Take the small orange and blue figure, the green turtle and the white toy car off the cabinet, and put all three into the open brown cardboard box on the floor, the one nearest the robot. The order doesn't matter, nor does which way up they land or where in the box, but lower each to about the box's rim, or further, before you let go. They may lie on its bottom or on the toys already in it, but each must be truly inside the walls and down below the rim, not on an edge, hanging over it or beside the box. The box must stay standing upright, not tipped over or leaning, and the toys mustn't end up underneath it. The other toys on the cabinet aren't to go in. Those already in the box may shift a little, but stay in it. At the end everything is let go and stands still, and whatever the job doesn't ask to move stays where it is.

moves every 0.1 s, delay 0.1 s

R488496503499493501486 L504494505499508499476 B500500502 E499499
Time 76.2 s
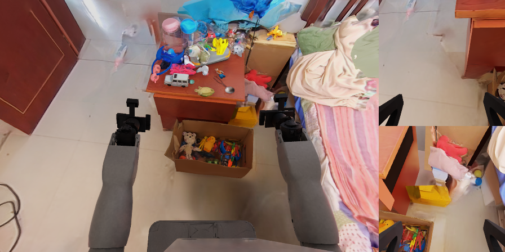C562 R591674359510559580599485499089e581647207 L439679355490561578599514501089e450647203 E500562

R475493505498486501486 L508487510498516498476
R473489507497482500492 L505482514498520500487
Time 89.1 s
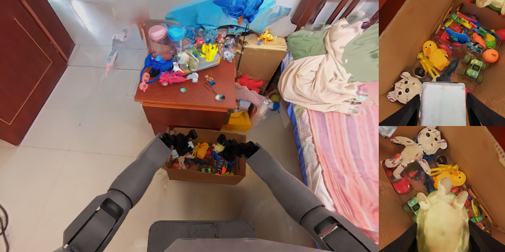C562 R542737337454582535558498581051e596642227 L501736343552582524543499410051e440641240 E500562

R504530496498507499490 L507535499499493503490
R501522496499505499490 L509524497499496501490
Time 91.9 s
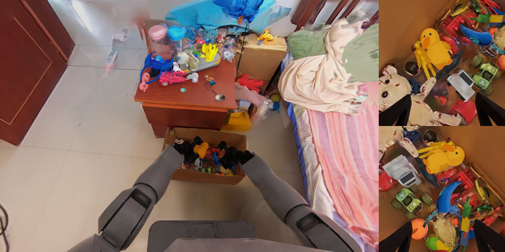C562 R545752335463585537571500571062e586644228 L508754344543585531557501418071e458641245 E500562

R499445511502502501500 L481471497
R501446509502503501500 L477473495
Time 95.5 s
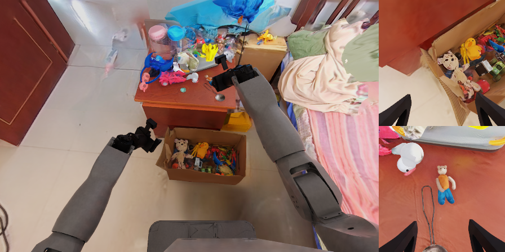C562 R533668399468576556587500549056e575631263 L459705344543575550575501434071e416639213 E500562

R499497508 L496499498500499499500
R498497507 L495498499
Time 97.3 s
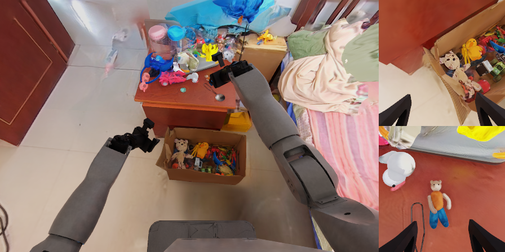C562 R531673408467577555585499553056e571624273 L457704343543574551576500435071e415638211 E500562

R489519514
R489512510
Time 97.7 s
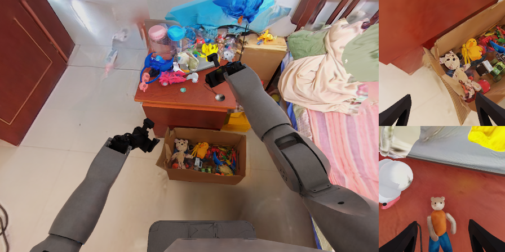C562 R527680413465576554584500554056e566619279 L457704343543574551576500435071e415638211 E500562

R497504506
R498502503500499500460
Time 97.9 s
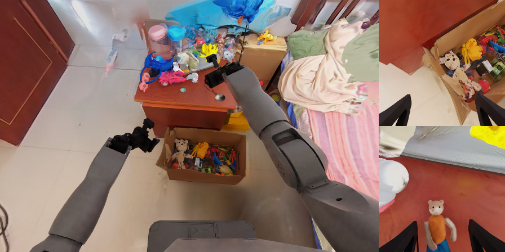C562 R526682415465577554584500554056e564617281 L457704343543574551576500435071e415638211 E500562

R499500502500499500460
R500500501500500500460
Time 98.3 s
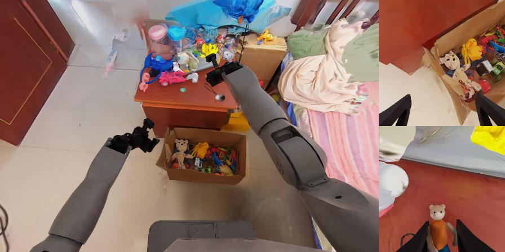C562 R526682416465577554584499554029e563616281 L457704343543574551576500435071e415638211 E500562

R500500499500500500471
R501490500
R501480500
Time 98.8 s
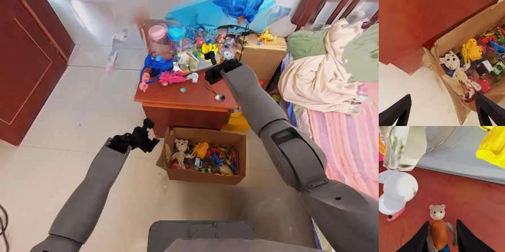C562 R524676415465576554584500555029e564618280 L457704343543574551576500435071e415638211 E500562

R504479484
R505499491
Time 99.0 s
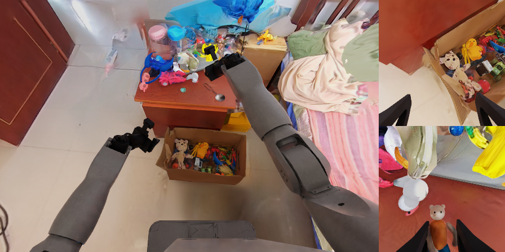C562 R523668412465576555584499555029e567621277 L457704343543574551576500435071e415638211 E500562

R505506497
R504502499
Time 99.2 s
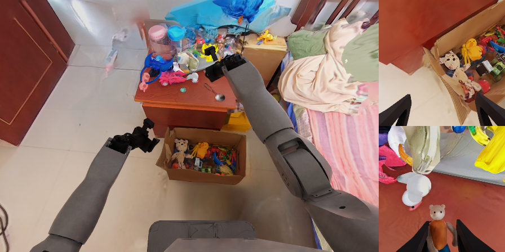C562 R523668410465576554584499555029e568622275 L457704343543574551576500435071e415638211 E500562

R504500500
R504501500
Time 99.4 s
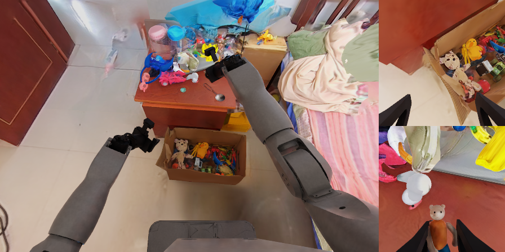C562 R523669410465576554584499555029e568622275 L457704343543574551576500435071e415638211 E500562

R503501500
hold
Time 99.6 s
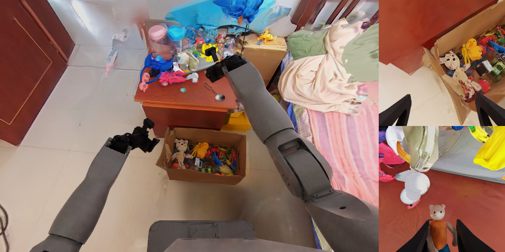C562 R524669410465576554584499555029e568622275 L457704343543574551576500435071e415638211 E500562

hold
hold
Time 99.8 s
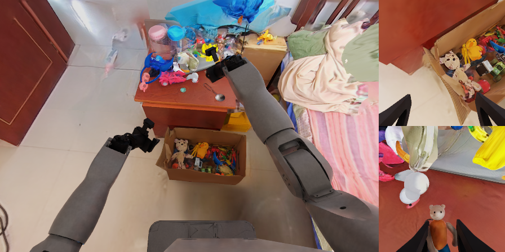C562 R524669410465576554584499555029e569623275 L457704343543574551576500435071e415638211 E500562

R500500485501500501490
R500499470
R501504459501500501490
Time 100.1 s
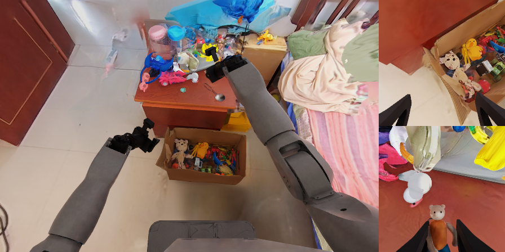C562 R523667408464575555583499555029e570625272 L457704343543574551576500435071e415638211 E500562

R503509469
R503507470500500501490
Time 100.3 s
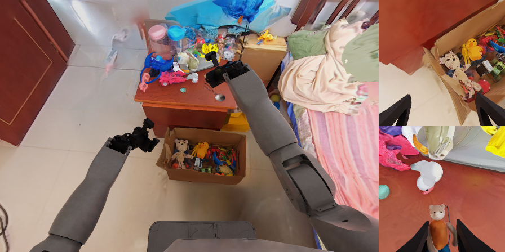C562 R523668400464575555583499556029e572630265 L457704343543574551576500435071e415638211 E500562

R502499469502500501490
R500495464503500502490
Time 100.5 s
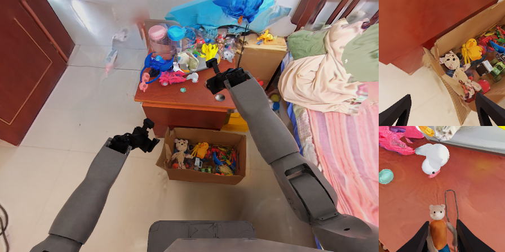C562 R524669394464575555583499555029e574633260 L457704343543574551576500435071e415638211 E500562

R501503471
R501507468500500501490
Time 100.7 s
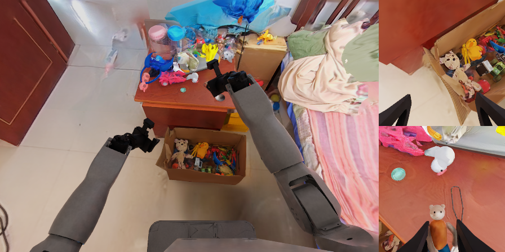C562 R523667388462573557583499556029e575636254 L457704343543574551576500435071e415638211 E500562

R502503466
R501497463502500501490
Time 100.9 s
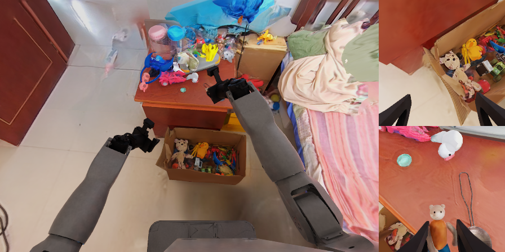C562 R524668382462573557583499556029e577639248 L457704343543574551576500435071e415638211 E500562

R501502472
R501509471
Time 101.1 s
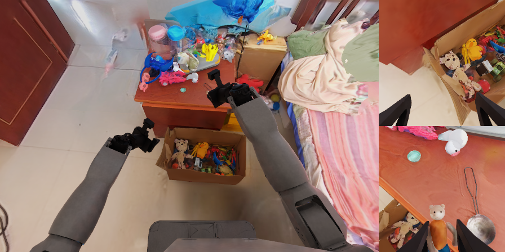C562 R523667376462572558583499556029e578641242 L457704343543574551576500435071e415638211 E500562

R502510468500501501490
R502507464
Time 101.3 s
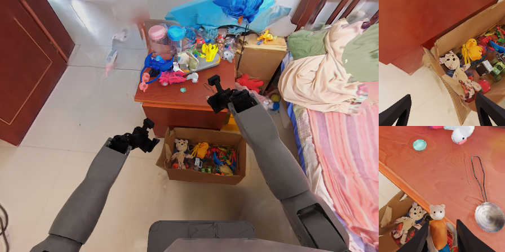C562 R524669371462572558583499556029e579643237 L457704343543574551576500435071e415638211 E500562

R501511470
R502518474
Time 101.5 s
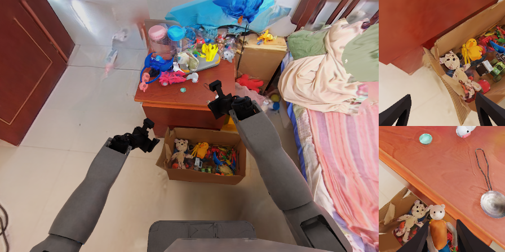C562 R524671364461571558583500555029e580644231 L457704343543574551576500435071e415638211 E500562

R503520476499500499490
R504523472499500498490
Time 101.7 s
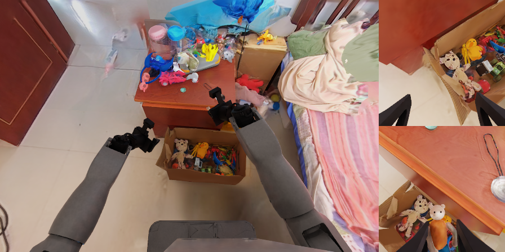C562 R524674360461572558583500555029e580645226 L457704343543574551576500435071e415638211 E500562

R503520478
R504525483498500499490
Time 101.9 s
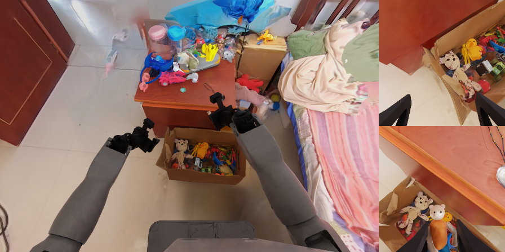C562 R525678355462573557583500555029e581646222 L457704343543574551576500435071e415638211 E500562

R504529487498500499490
R505534488
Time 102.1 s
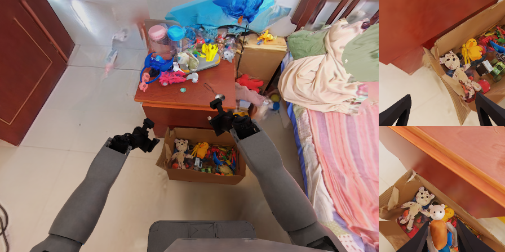C562 R526682352462573557583500555029e582646219 L457704343543574551576500435071e415638211 E500562

R505528489498501498490
R504531489497500498490
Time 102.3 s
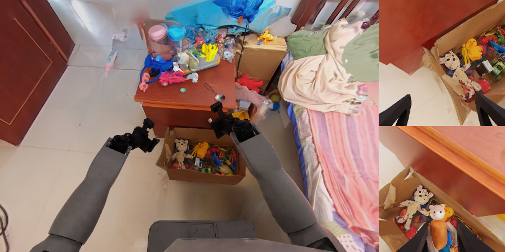C562 R527687351463574557584500555029e582646217 L457704343543574551576500435071e415638211 E500562

R503533493
R504536495498500499490
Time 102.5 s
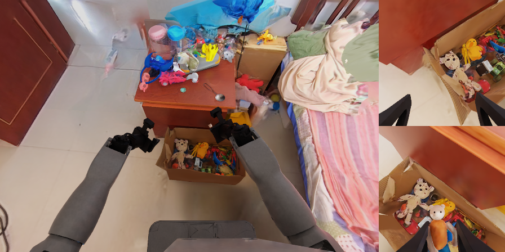C562 R527693348463575555583500555029e582647216 L457704343543574551576500435071e415638211 E500562

R504528495
R502527495498501499490
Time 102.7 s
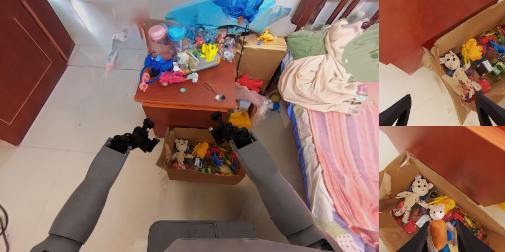C562 R529700348464576554584500555029e582647216 L457704343543574551576500435071e415638211 E500562

R502531495499500499490
R503538493498500498490
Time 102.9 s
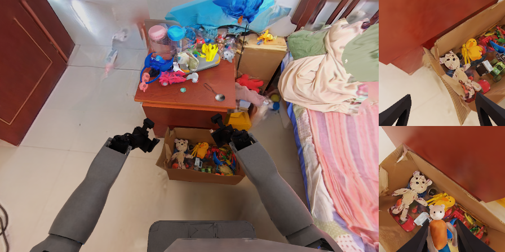C562 R530705347465577554584500555029e582647216 L457704343543574551576500435071e415638211 E500562

R501527494
R500525495499500499490
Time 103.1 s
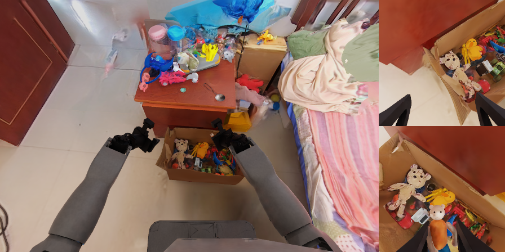C562 R531713345466579552584500555029e581647216 L457704343543574551576500435071e415638211 E500562

R499529496499500499490
R501538494
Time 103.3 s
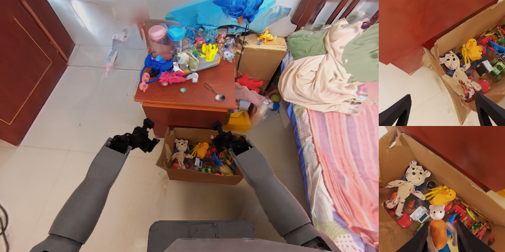C562 R532717345466579552584500555029e581647216 L457704343543574551576500435071e415638211 E500562

R500527495498500499490
R499525496
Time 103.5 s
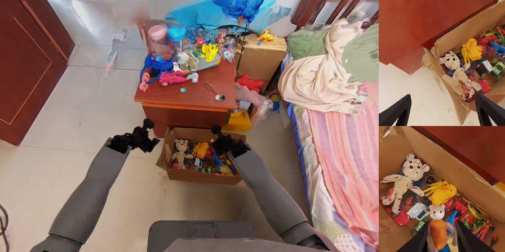C562 R533725343467580550584500555029e580647217 L457704343543574551576500435071e415638211 E500562

R499528497499500499490
R500535496498500499490
